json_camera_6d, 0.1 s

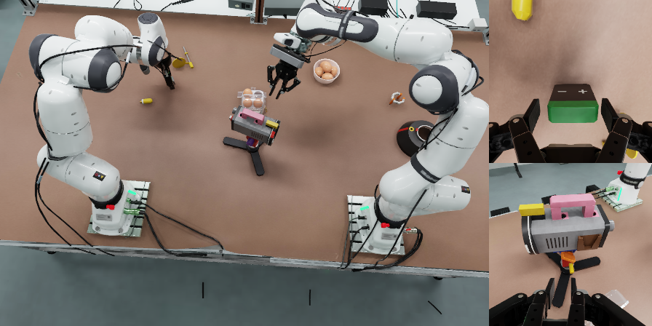R 115 -260 1207, -39 81 44, -85 -50 17, 26. L -346 -385 1452, -2 36 93, -31 -89 34, 78. Camera 1276, 1 -36 -93
{"right": {"position": [0.115, -0.260, 1.207], "rotation": [-0.359, 0.310, -0.880, -0.848, -0.502, 0.169], "gripper": 0.026}, "left": {"position": [-0.346, -0.385, 1.452], "rotation": [-0.952, 0.278, -0.127, -0.305, -0.890, 0.338], "gripper": 0.078}}

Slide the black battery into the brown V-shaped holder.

{"right": {"position": [0.115, -0.260, 1.207], "rotation": [-0.359, 0.310, -0.880, -0.848, -0.502, 0.170], "gripper": 0.026}, "left": {"position": [-0.343, -0.389, 1.459], "rotation": [-0.955, 0.272, -0.122, -0.298, -0.892, 0.341], "gripper": 0.078}}
